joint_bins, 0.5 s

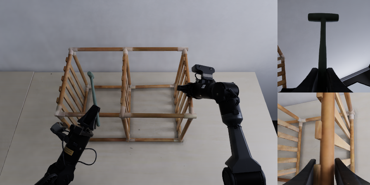R joints 9 101 -106 17 67 6, 435 -172 326, 49 35 -80, 12 -93 -34, 23. L joints -39 48 -36 -30 -29 -46, 255 157 463, 86 -39 33, -39 -7 92, 12. Camera -33 -13 1056, 52 5 -85, 7 -100 -1

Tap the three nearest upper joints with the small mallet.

125 142 111 137 127 73 0 118 141 97 213 157 61 0
